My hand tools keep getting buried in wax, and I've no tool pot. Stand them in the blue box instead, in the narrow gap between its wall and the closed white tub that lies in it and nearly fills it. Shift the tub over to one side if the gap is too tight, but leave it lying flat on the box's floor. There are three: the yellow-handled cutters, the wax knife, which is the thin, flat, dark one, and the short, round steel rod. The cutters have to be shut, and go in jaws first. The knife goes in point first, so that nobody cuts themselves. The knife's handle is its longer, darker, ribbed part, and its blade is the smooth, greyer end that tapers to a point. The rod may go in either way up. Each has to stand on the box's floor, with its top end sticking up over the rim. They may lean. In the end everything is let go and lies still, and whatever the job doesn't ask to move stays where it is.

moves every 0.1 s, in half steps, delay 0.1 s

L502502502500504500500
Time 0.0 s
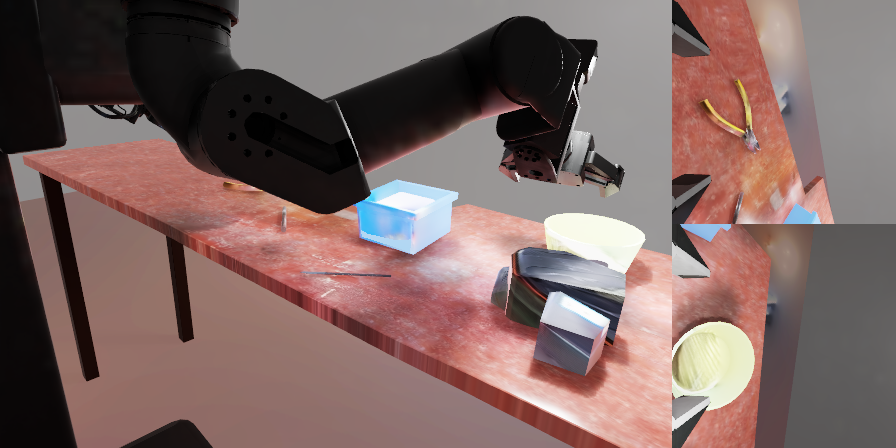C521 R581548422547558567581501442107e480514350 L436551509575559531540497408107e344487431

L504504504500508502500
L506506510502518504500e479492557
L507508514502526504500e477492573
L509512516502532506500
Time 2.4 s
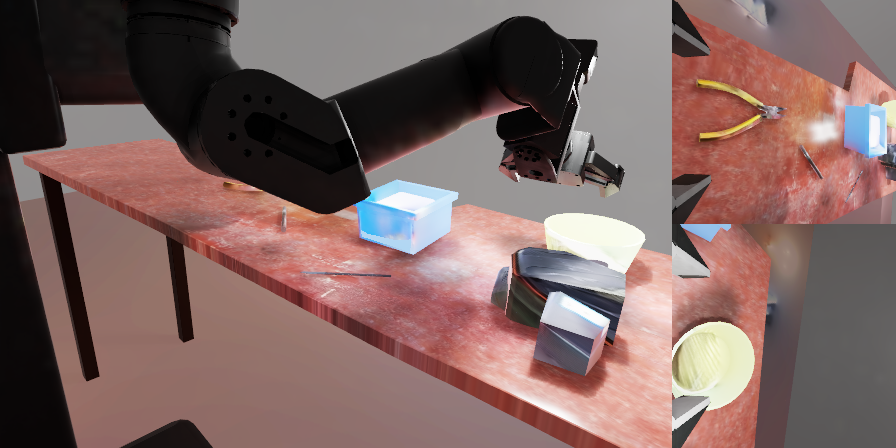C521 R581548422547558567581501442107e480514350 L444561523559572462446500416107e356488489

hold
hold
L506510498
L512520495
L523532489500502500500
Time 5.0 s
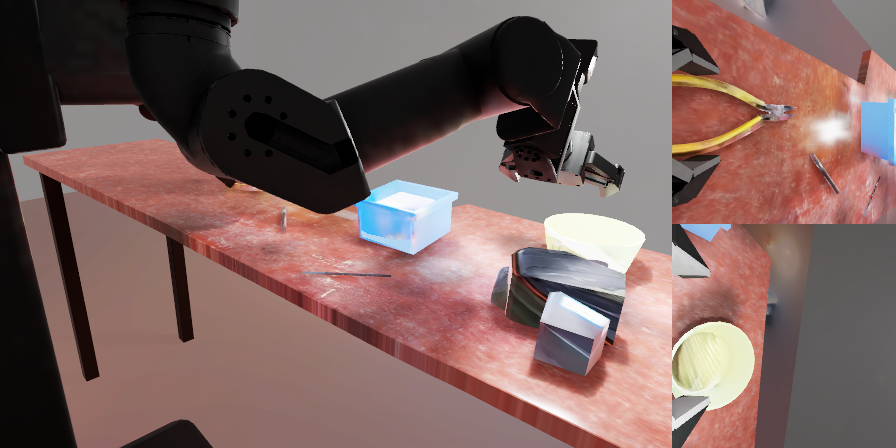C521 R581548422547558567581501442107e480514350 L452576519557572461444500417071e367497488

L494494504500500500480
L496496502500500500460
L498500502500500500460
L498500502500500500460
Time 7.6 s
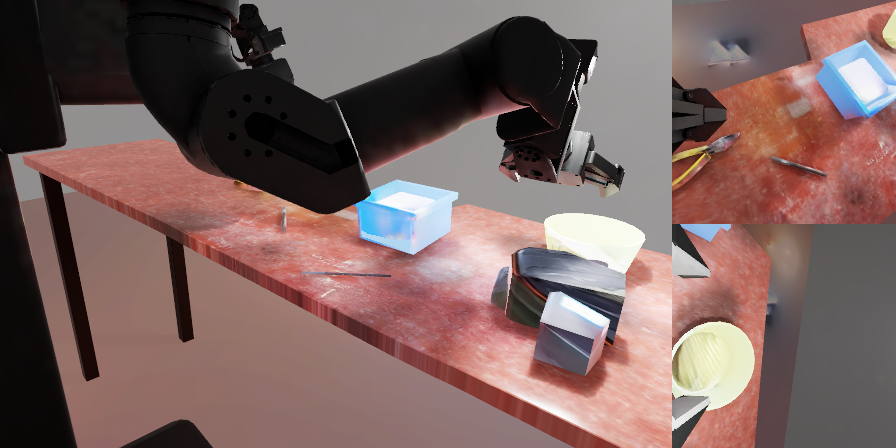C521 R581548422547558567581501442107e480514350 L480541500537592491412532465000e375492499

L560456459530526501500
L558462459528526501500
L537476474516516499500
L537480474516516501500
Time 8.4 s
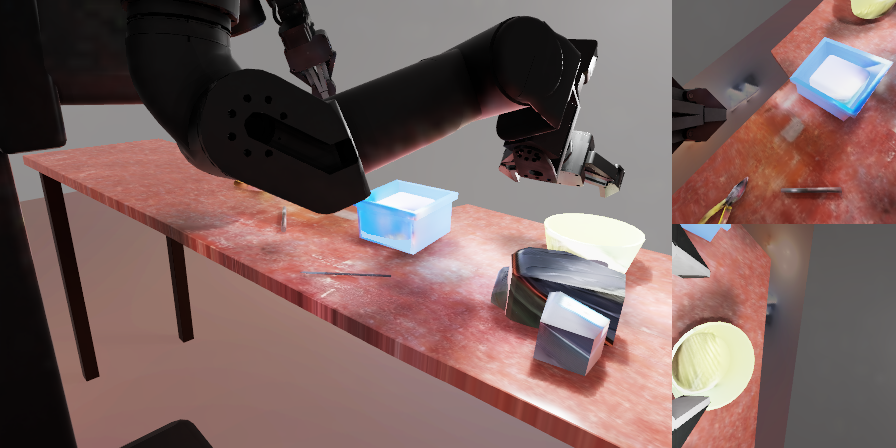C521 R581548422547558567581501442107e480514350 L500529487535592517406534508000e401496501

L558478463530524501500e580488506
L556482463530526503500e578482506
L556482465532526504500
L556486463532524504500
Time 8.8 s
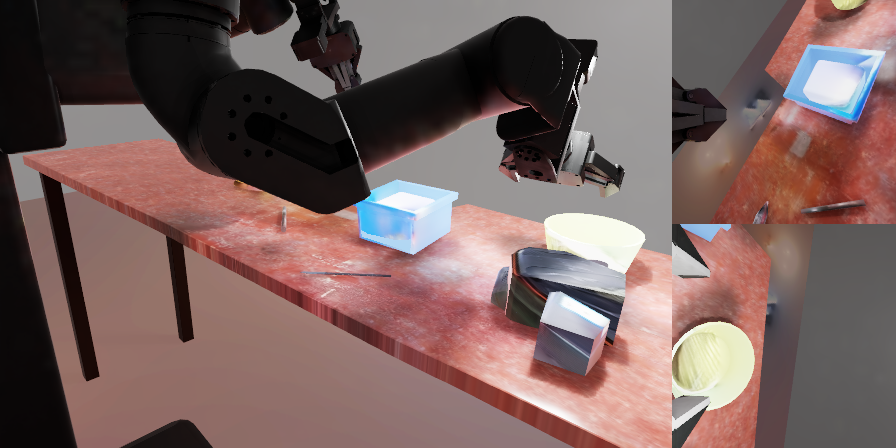C521 R581548422547558567581501442107e480514350 L511525480537587531409528532000e416495501

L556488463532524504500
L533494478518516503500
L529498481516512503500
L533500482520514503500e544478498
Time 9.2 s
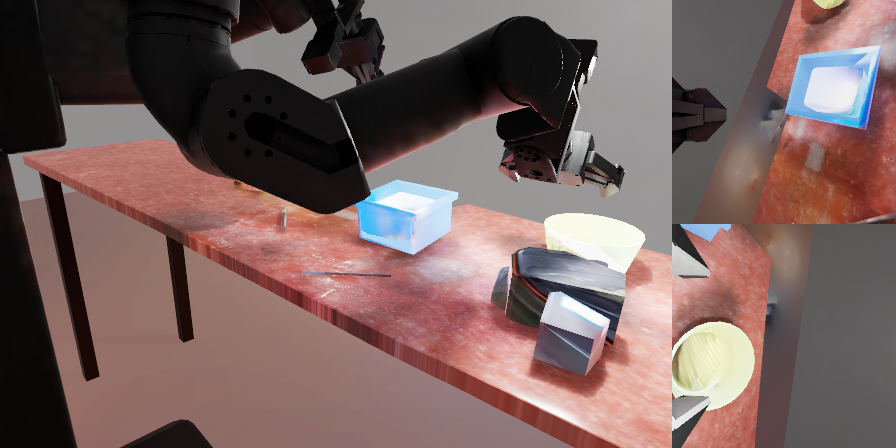C521 R581548422547558567581501442107e480514350 L520524475540582541414519547000e427492499

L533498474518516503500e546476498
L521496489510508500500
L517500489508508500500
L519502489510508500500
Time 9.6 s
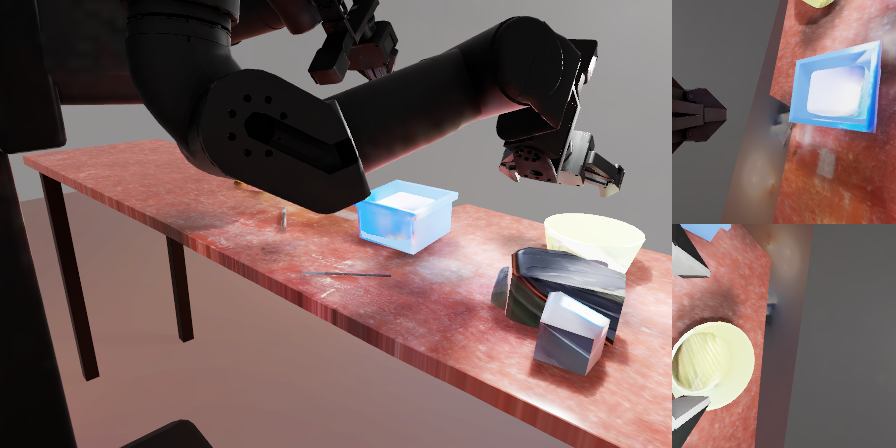C521 R581548422547558567581501442107e480514350 L524524472542579545418513555000e434489498

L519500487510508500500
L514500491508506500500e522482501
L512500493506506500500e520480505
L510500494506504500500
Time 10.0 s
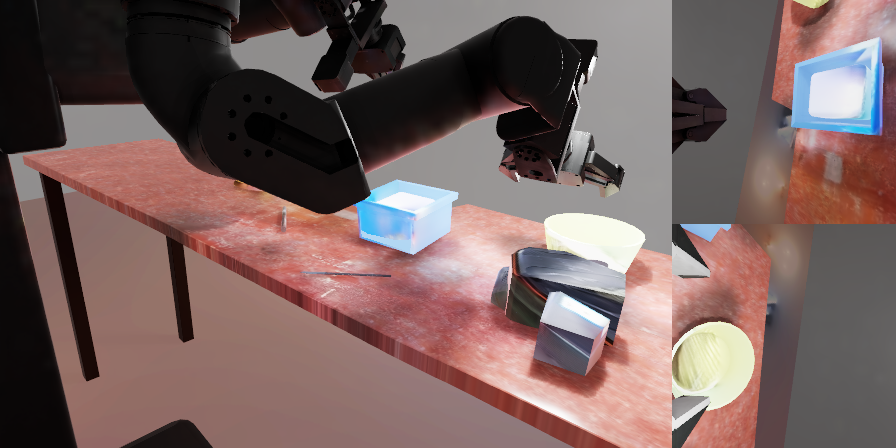C521 R581548422547558567581501442107e480514350 L527524470544576547420509560000e437488498

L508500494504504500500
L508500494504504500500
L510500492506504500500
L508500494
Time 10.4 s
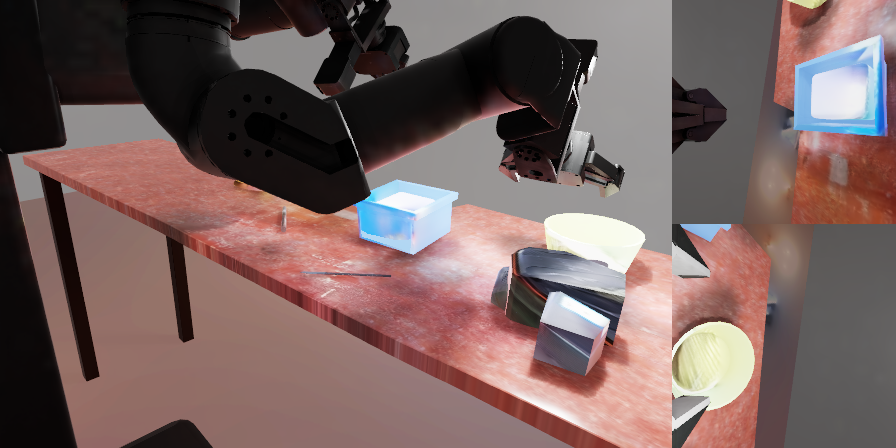C521 R581548422547558567581501442107e480514350 L529524468545575549422507562000e439486498

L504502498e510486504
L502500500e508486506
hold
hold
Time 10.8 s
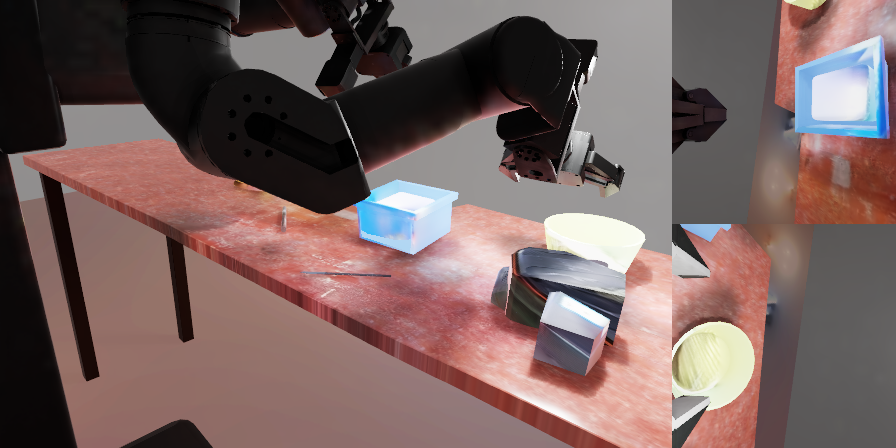C521 R581548422547558567581501442107e480514350 L530524468546574549422507563000e440485498

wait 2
L494504504496498500514
L488506507492494500506
L475512515486490499506
L467516518482486497500
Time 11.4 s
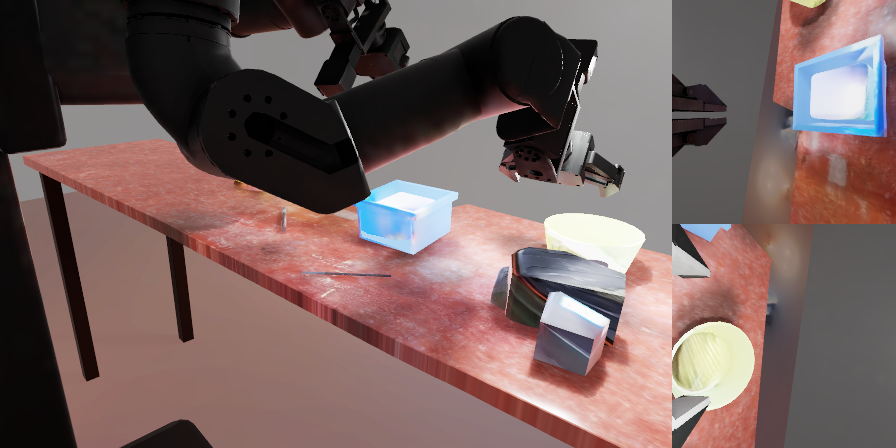C521 R581548422547558567581501442107e480514350 L527525470544577547420510559005e436486499

L455520526476482497509
L449522530470478497508e441510525
L446524534470476497512e435508527
L446524534472478497508
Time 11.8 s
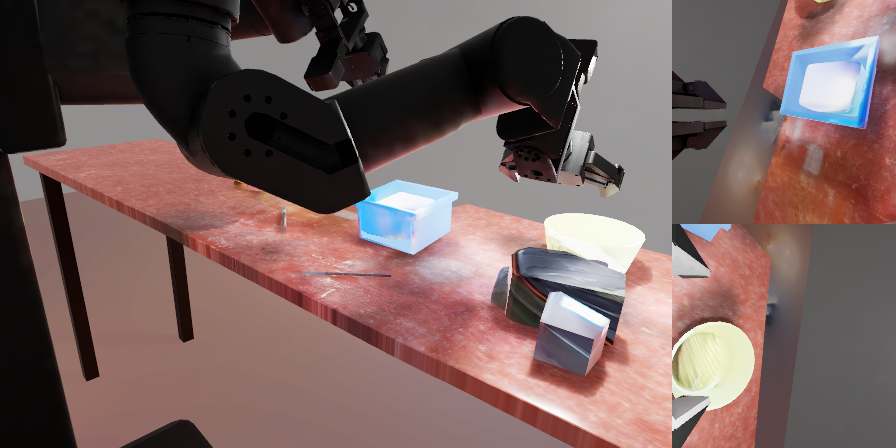C521 R581548422547558567581501442107e480514350 L517530476539584538412522543015e425488503

L444526531470478497512
L446524532470476497509
L446524532470476497513
L446524534470478497509
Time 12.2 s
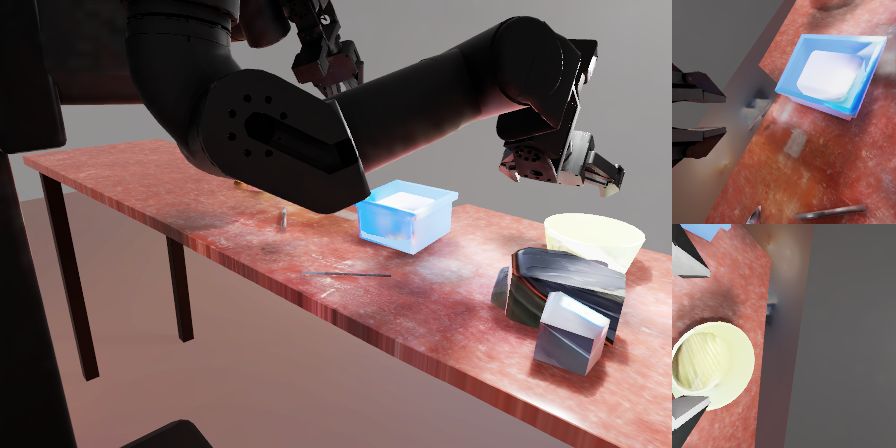C521 R581548422547558567581501442107e480514350 L507535483536590525408532522030e410490507

L444524533470476497512
L444522533472476497508
L444522533472476497512
L446522536470476497509
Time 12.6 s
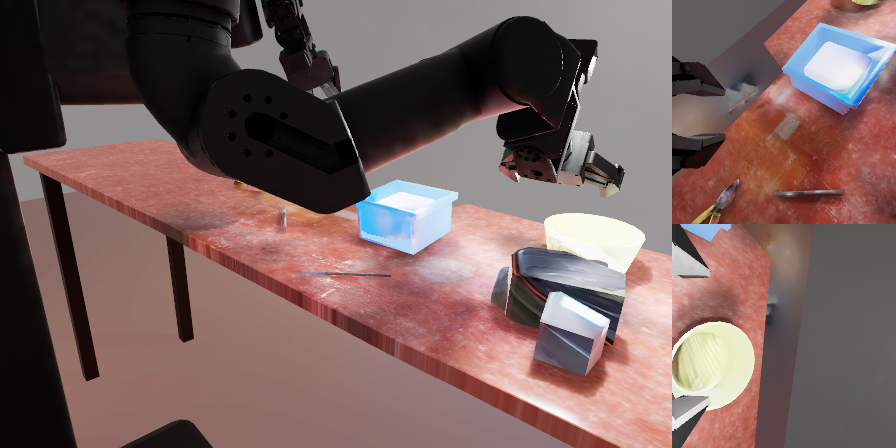C521 R581548422547558567581501442107e480514350 L495540490536593511407536498043e395488508

L446522536470476497513
L446522538472476497509
L444522535472476497513
L444522535472478497509
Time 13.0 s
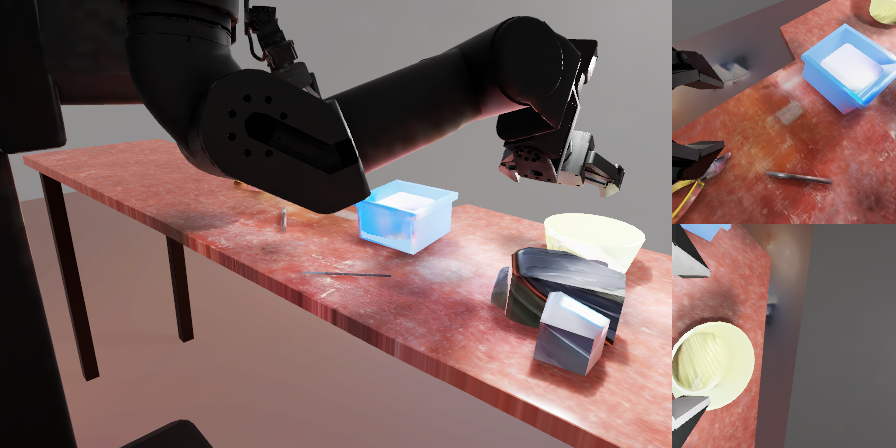C521 R581548422547558567581501442107e480514350 L485545496538592496410536474058e380483509

L444524537472478497512
L444526539474476499508
L444526539474476499512
L446524538472476499509
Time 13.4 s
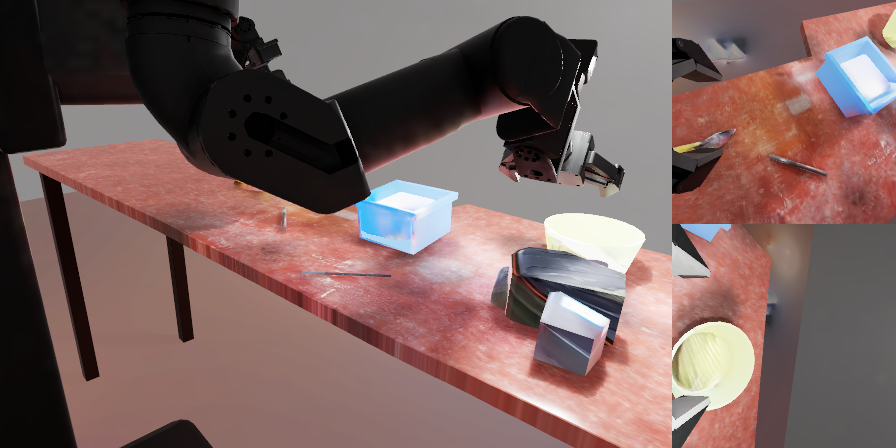C521 R581548422547558567581501442107e480514350 L474550503542589483417530453072e369476509

L444524541472476499513e460472492
L444526539472476497509e466476492
L442528539472476499513
L442528539472476499509
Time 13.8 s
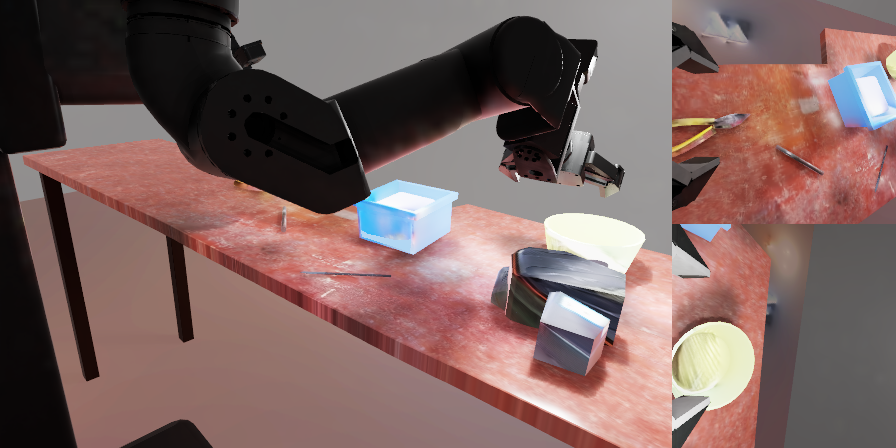C521 R581548422547558567581501442107e480514350 L463554510548583471427519434087e362471508

L465518526484486499505
L469518521488488501508
L471512519482486497507
L465516524484486499505
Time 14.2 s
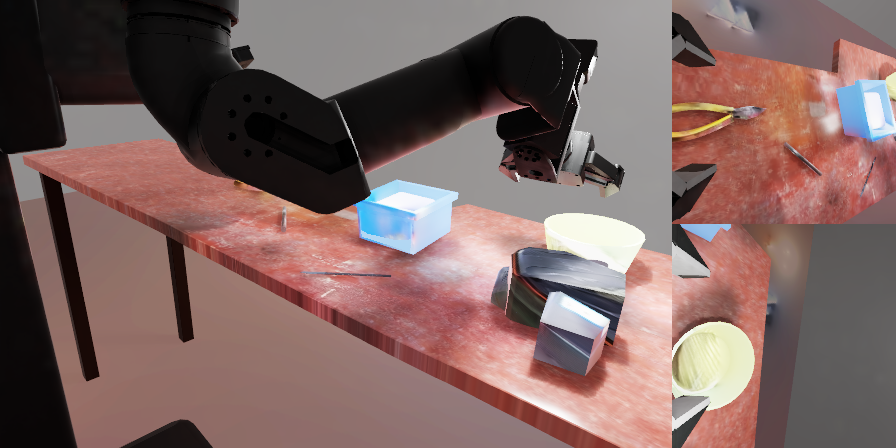C521 R581548422547558567581501442107e480514350 L456557515553578466436511424098e360469507

L477512515490492502500
L484508509492494500505
L486506509492492498505
L484510509492492500500
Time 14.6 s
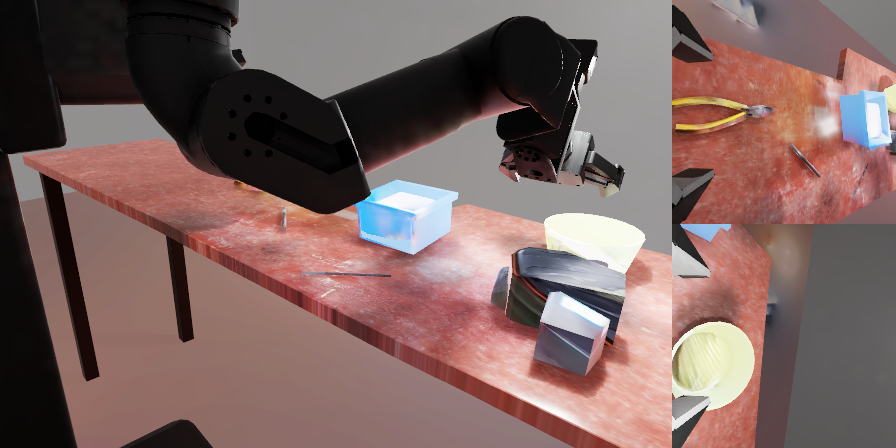C521 R581548422547558567581501442107e480514350 L452559517556575464440506420103e359469507

L488508509492494500500
L490506508494496500500
L494504504
L494502502496498500500
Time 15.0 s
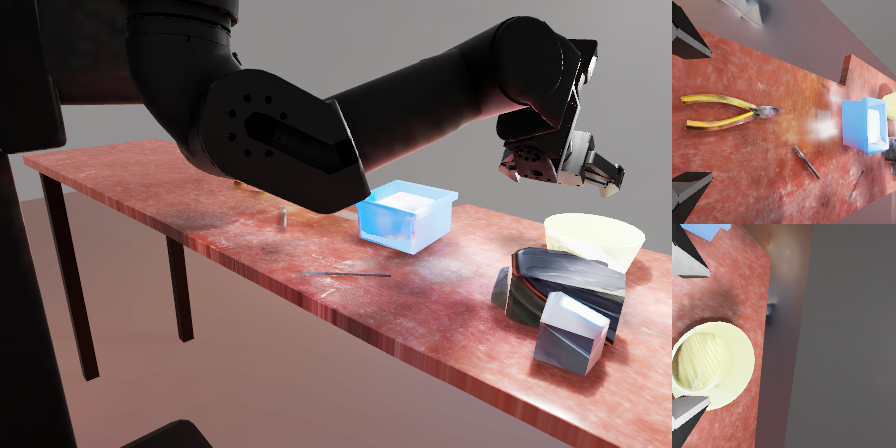C521 R581548422547558567581501442107e480514350 L450560519557574463443503418104e359469506

L492502504494496500500
L490504506494496500500
L494504502
hold
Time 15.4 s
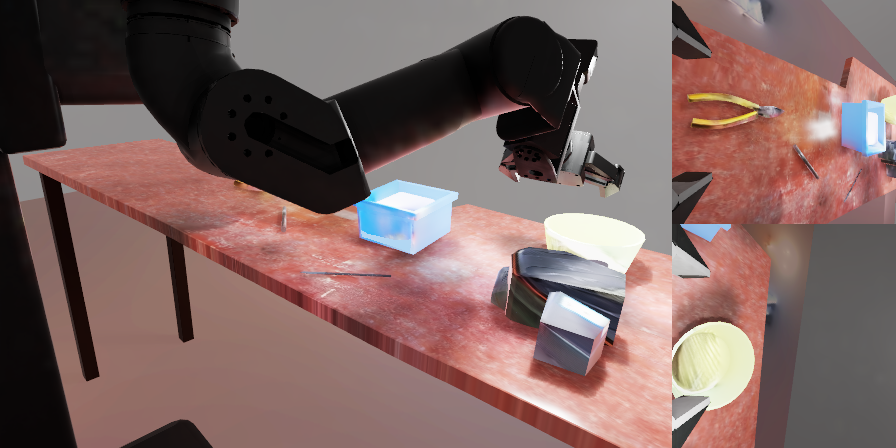C521 R581548422547558567581501442107e480514350 L448561520558572462445500417104e359470506

hold
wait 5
L504504498
L508510498
L516520497500500500487
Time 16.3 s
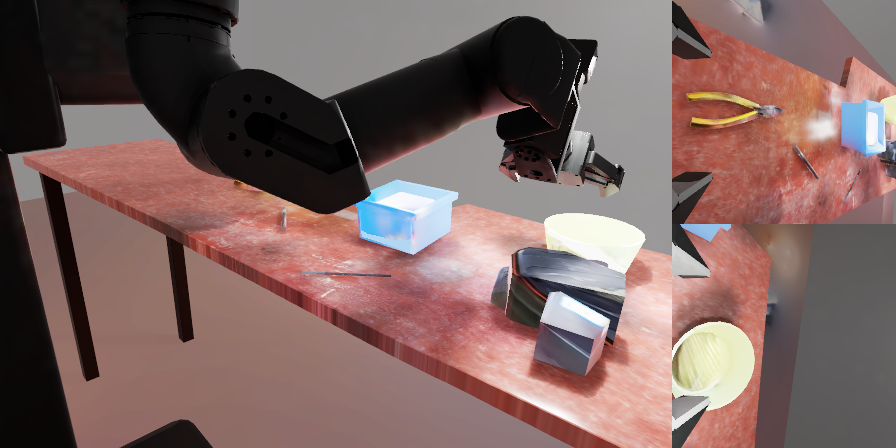C521 R581548422547558567581501442107e480514350 L449562519558572462445500417104e359472505

L520528493500500500487
L524534491498500500481
L522534493500500500488
L516522497500500500493
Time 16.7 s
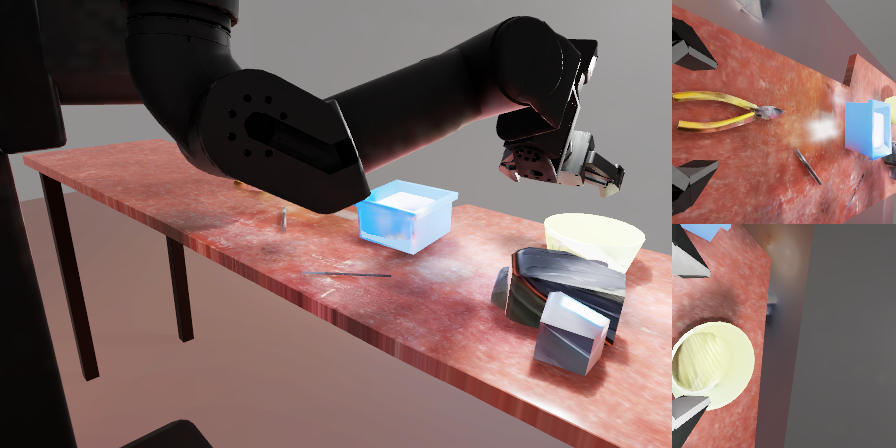C521 R581548422547558567581501442107e480514350 L453568518558572461444500417084e362478503

L510518498500500500495
L508520500
L506520496
L504514498
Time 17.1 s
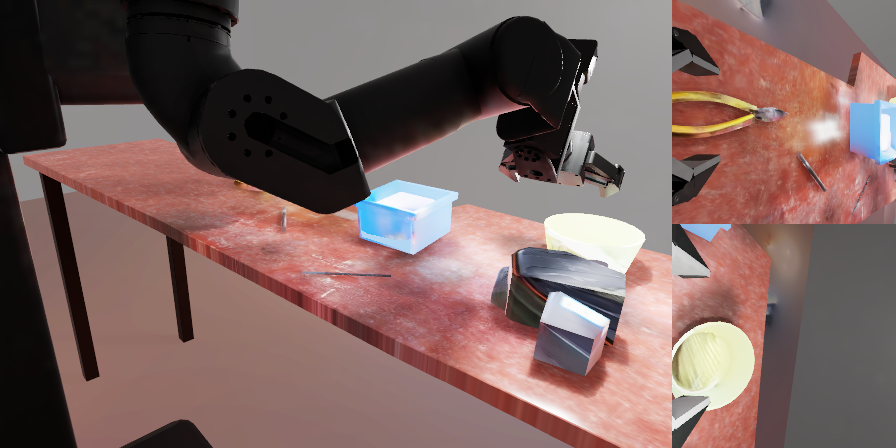C521 R581548422547558567581501442107e480514350 L455572517558572461444500417079e365483502

L502512500
L502512500
L502512498
L502510498
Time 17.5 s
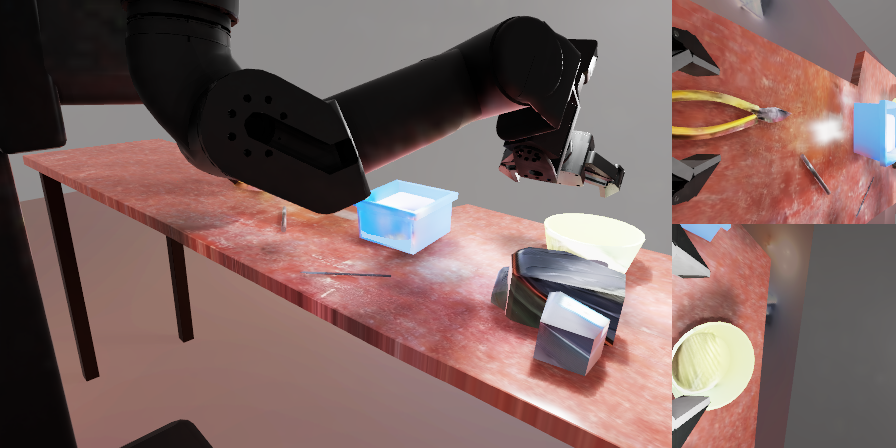C521 R581548422547558567581501442107e480514350 L455575517558572461444500417079e366485501

L502508500
L502508500
L502506500500500500460
L502502500500500500460
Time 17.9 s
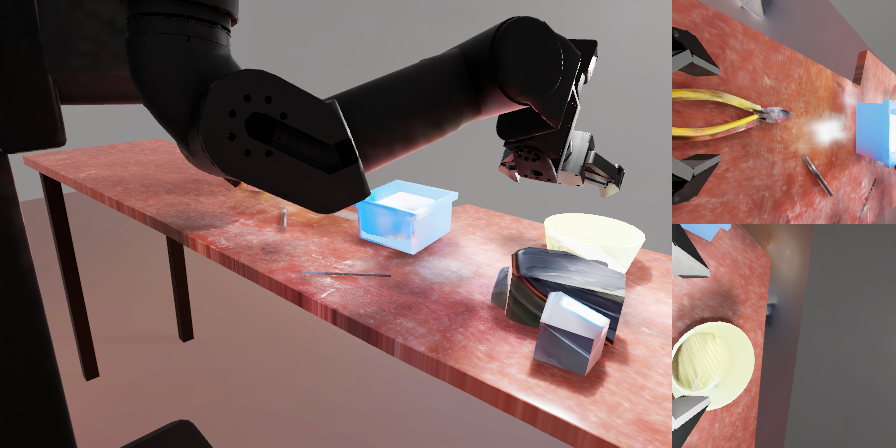C521 R581548422547558567581501442107e480514350 L455576517558572461444500417069e367486501

L500500500500502500460
L500500500500502500460
L502500500500500500460
L502500500500500500460
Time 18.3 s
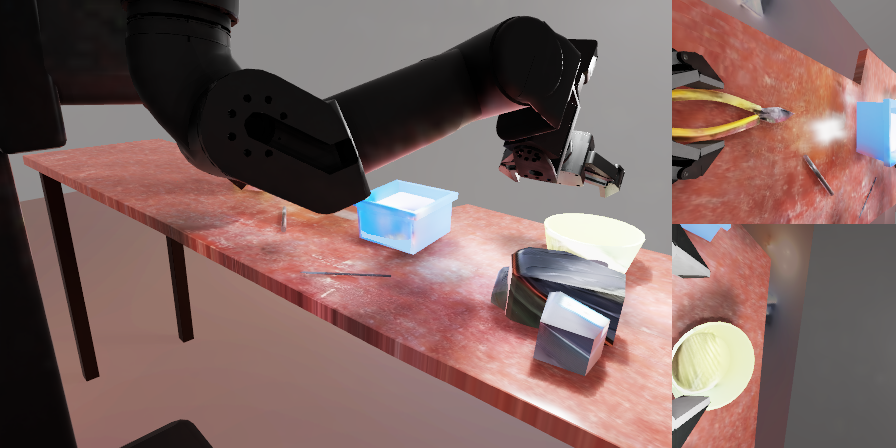C521 R581548422547558567581501442107e480514350 L455576517557572461444499417054e367486501

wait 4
L500486500
L500474500
L508456496506504500490
L514446491510506500490
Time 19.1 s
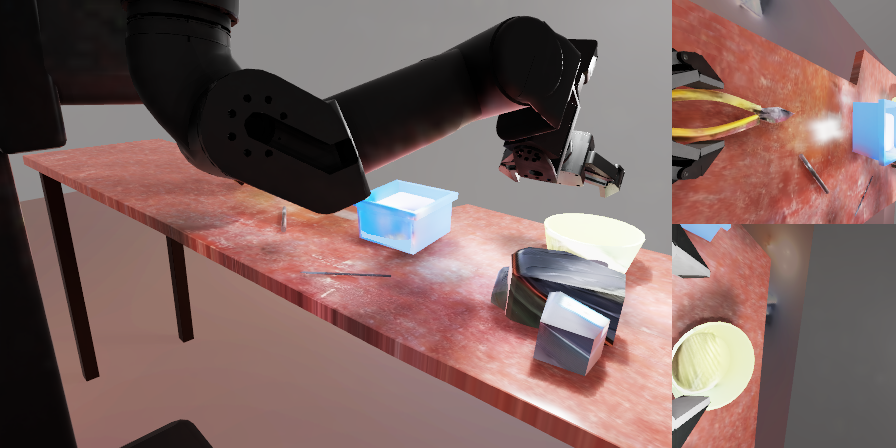C521 R581548422547558567581501442107e480514350 L456572517557573461443500418054e365482502

L527436481518514499490
L533438474522518501490
L546442466526522501490
L552450466530524501490
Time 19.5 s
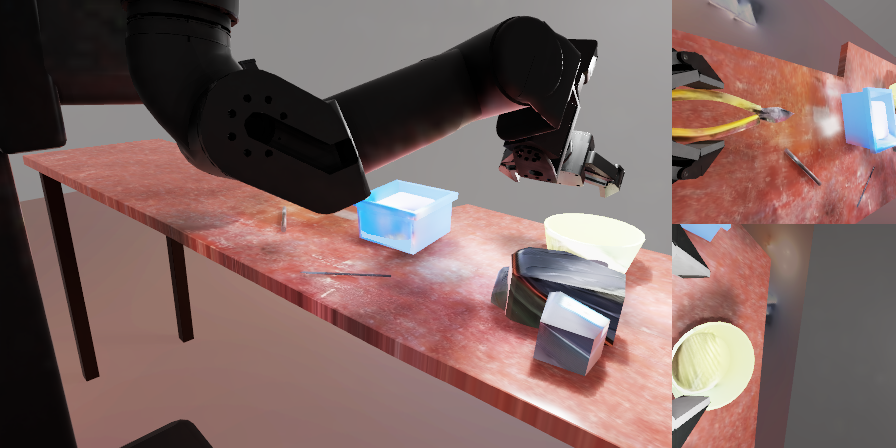C521 R581548422547558567581501442107e480514350 L462561513551579467434512426054e364476506

L556454463530524501490
L556456461530524501490
L556452459530526499490
L556450459528526499490
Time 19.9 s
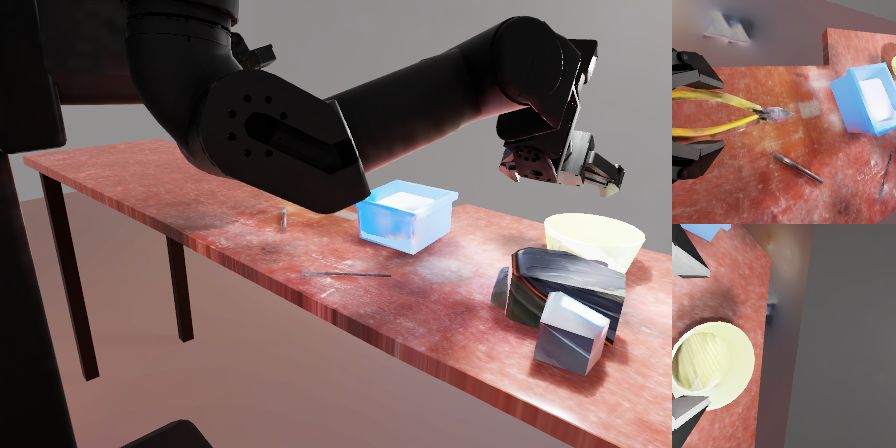C521 R581548422547558567581501442107e480514350 L473552506544587478422525443054e368477508

L556448461528524501490
L556448461530524501490
L556450461530526499490
L556454459528526501490
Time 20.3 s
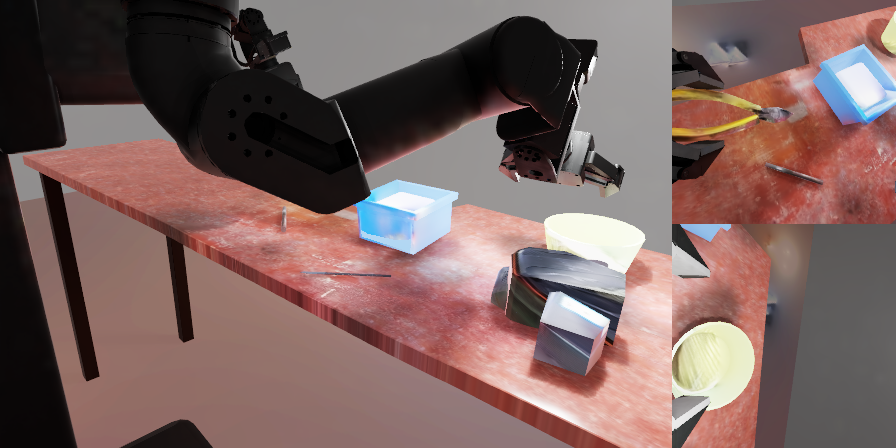C521 R581548422547558567581501442107e480514350 L483543499540591491413534464054e377482509

L554460461530524501490e566532499
L556462461530524499490e568530495
L554470459528524501490
L554472461528526501490
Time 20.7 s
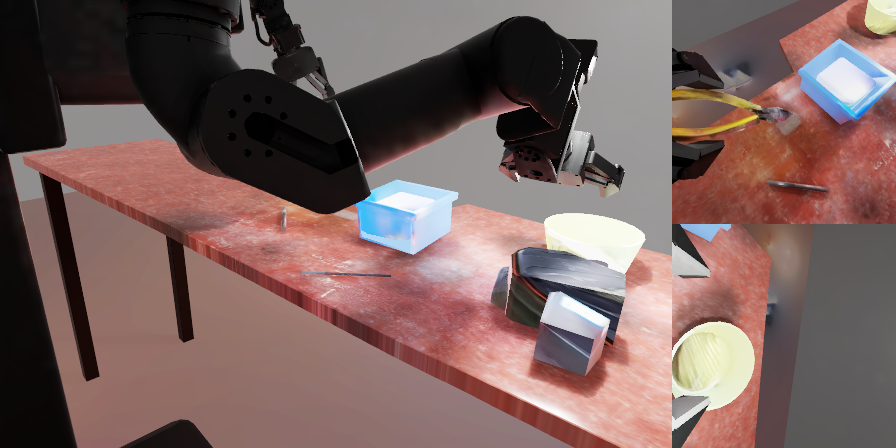C521 R581548422547558567581501442107e480514350 L494535492538592505408538488054e391487509

L554478464530526503490
L552480466532524504490
L552482464530524501490
L552482462530524501490
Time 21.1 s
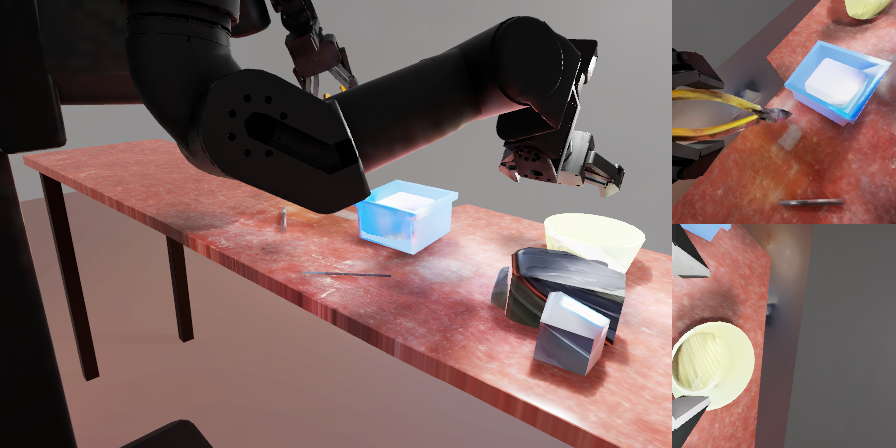C521 R581548422547558567581501442107e480514350 L504531485538590519408536513054e406489508

L552484464530524503490
L554484464530524503490
L554486468532524502490
L552488466532524502490
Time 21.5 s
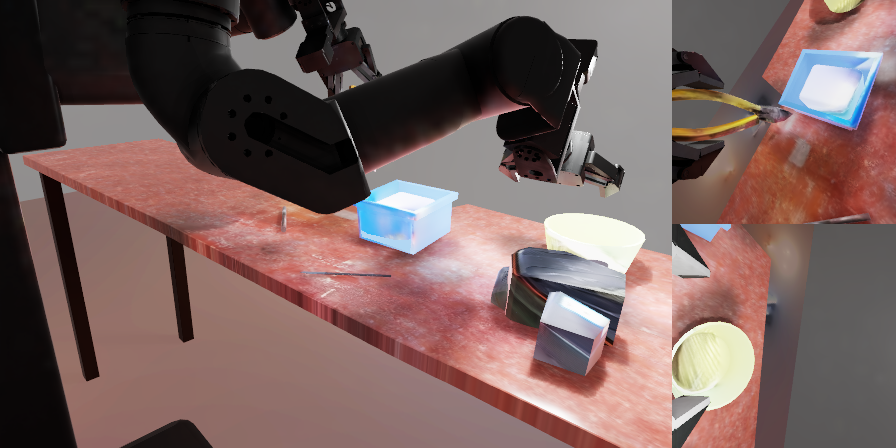C521 R581548422547558567581501442107e480514350 L515528478541585532411529536054e420488506

L529496481518514503490
L527498483516512503490
L531498483520514503490
L531498477518514501490
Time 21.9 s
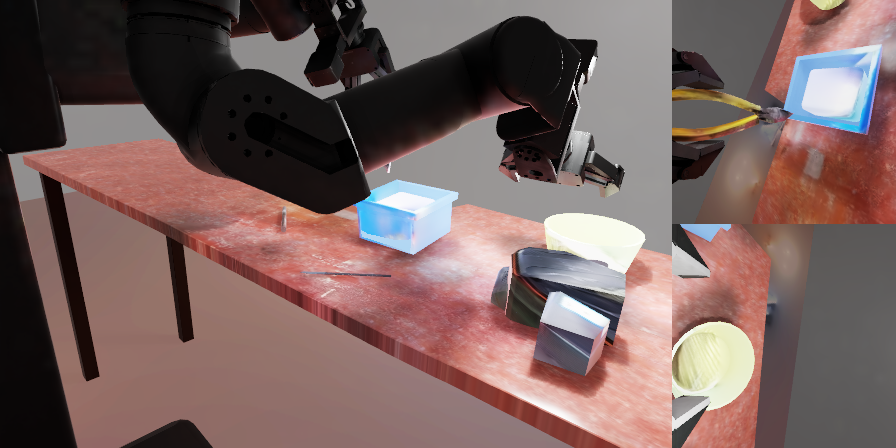C521 R581548422547558567581501442107e480514350 L522527473544581540416521550054e429487503

L518500491510506500490
L514500493508506500490e524482501
L514500491510508500490e526480501
L516498491512508501490
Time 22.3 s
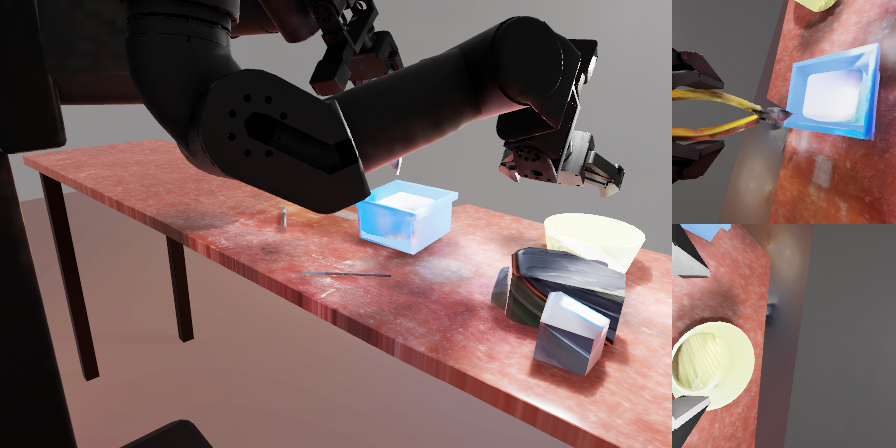C521 R581548422547558567581501442107e480514350 L526527471546578543419517556054e435485502

L512500493508506500490
L510500494506504500490
L508500496506504500490
L508500494506504500490
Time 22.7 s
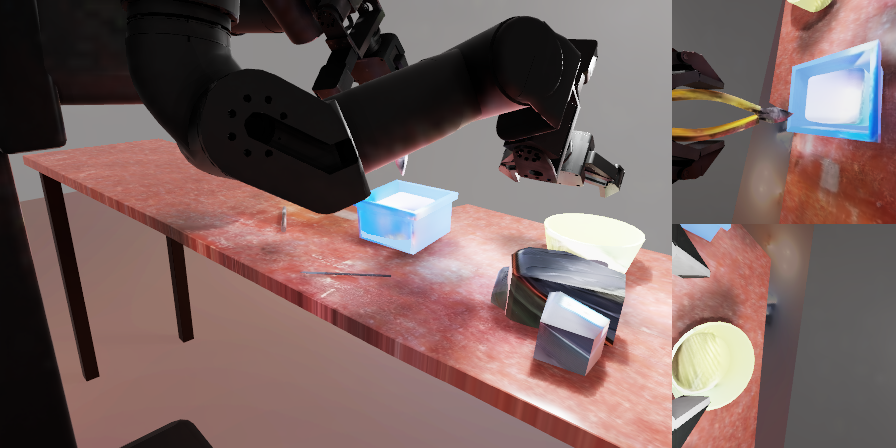C521 R581548422547558567581501442107e480514350 L528527469547576545421513560054e438483501

L510500494506504500490
L510500494506504500490
L506500498e512486503
Le508488504
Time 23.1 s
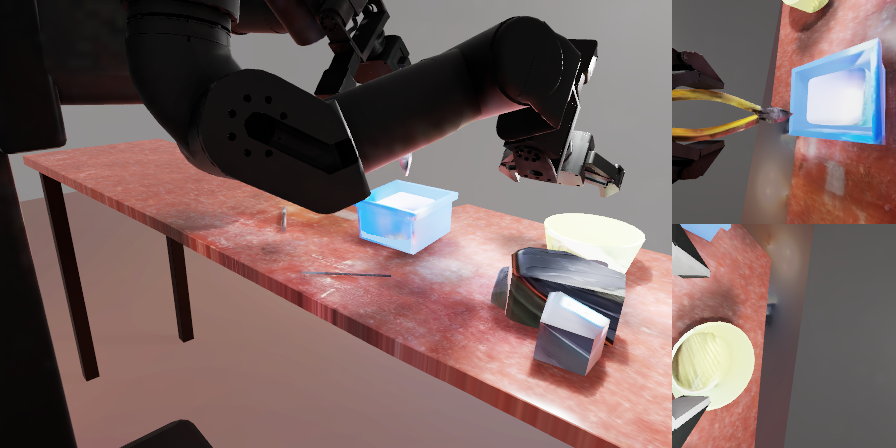C521 R581548422547558567581501442107e480514350 L529528468548574547422511562054e440482500

hold
hold
hold
L502504500
L502510502
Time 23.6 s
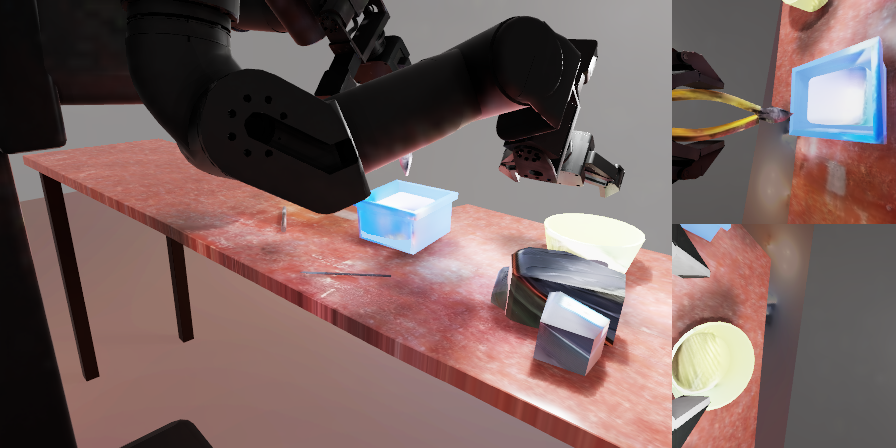C521 R581548422547558567581501442107e480514350 L530528468548574547422511562054e441481500

L504520506
L504528508
L504532508
L502534506
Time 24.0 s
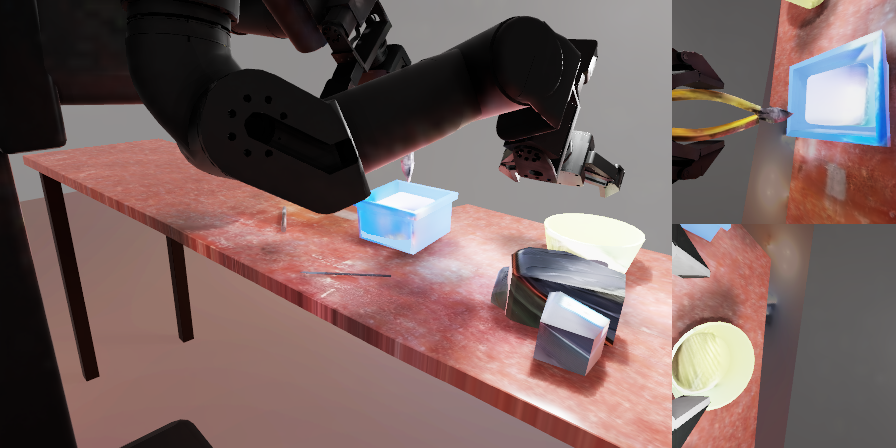C521 R581548422547558567581501442107e480514350 L531532470548574547422511562054e440482500

L500538504
L500542502
L498544498
L496540498
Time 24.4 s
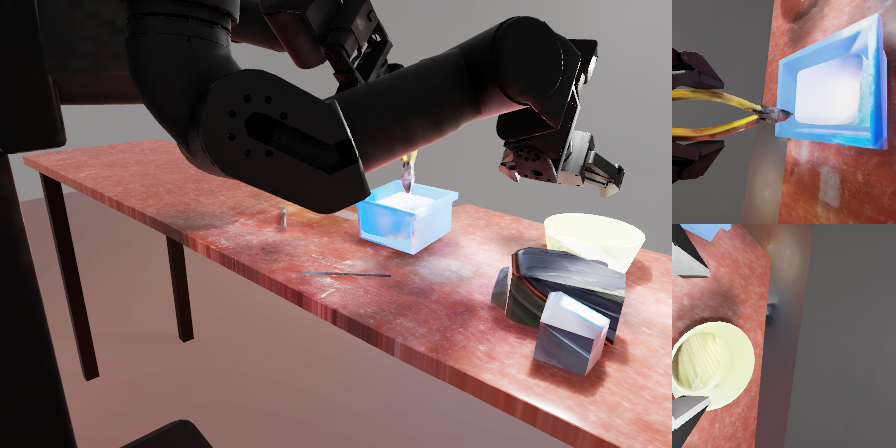C521 R581548422547558567581501442107e480514350 L531540470548574547422511562054e440485498

L494532498
L496526498
L498522496
L496520498
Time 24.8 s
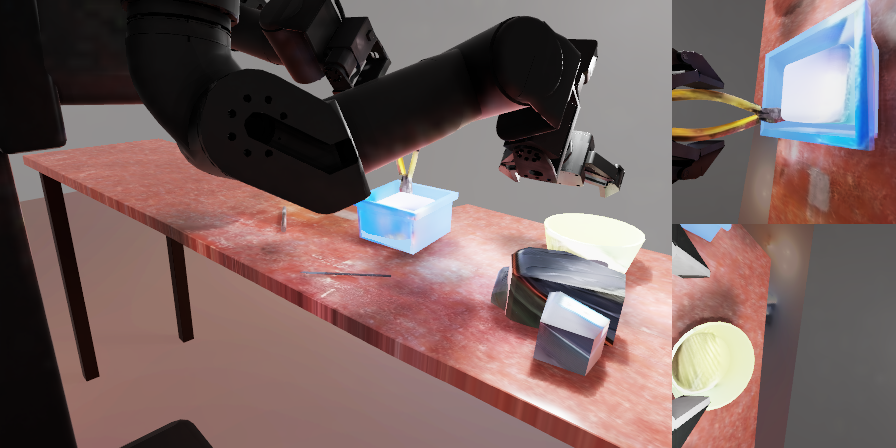C521 R581548422547558567581501442107e480514350 L531545470548574547422511562054e439487496

L496516498
L498514498
L498510498
L498510498
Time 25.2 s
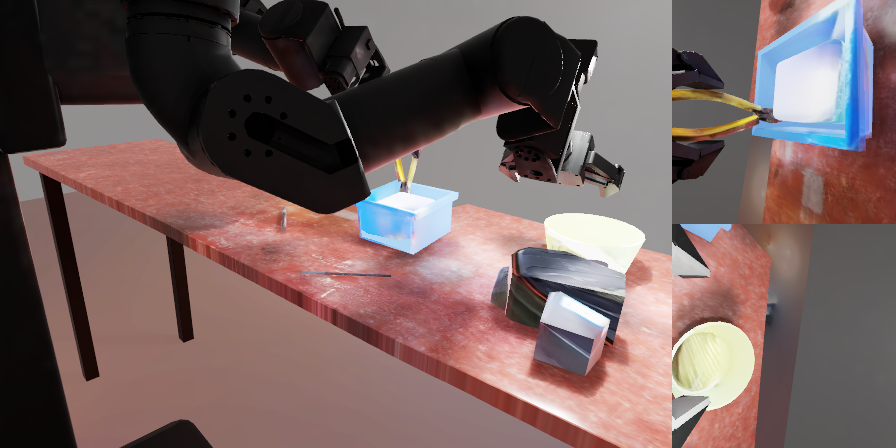C521 R581548422547558567581501442107e480514350 L531547470548574547422511562054e439488496

L498512500
L498512498
L498506498
hold
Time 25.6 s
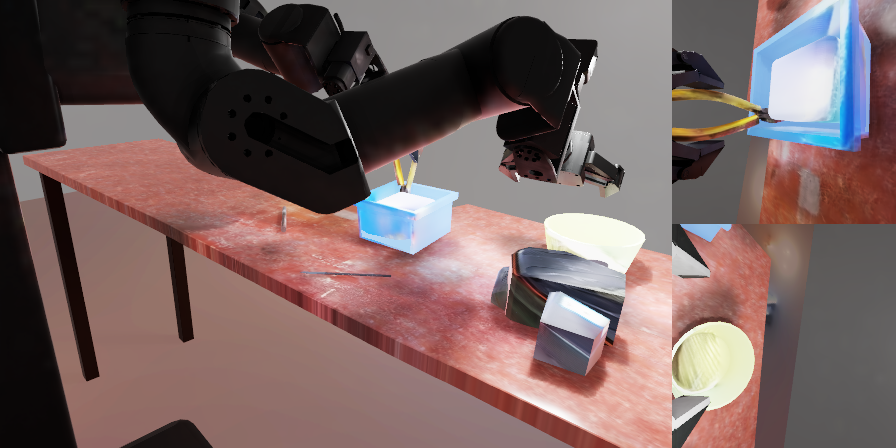C521 R581548422547558567581501442107e480514350 L530549470548574547422511562054e439489495

hold
hold
L500502500500500500518
L500502500500500502518
L500502500500500502516
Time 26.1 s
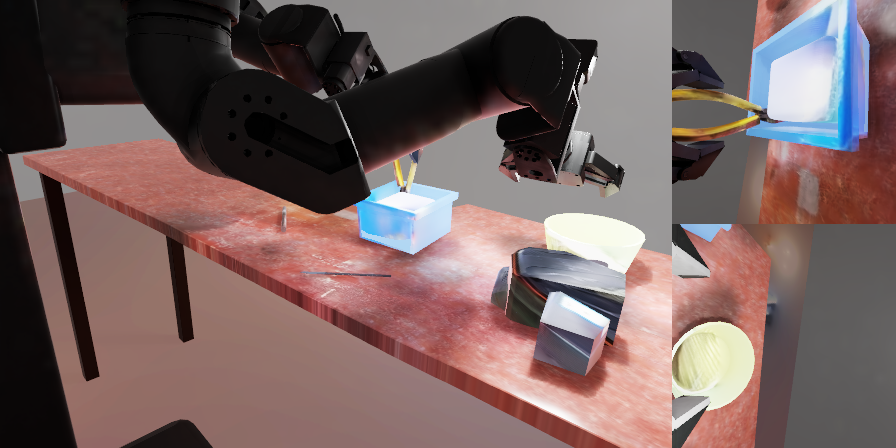C521 R581548422547558567581501442107e480514350 L530549469548574547422511562067e439489495

L500500500500500500505
hold
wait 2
L492490496
L486480489
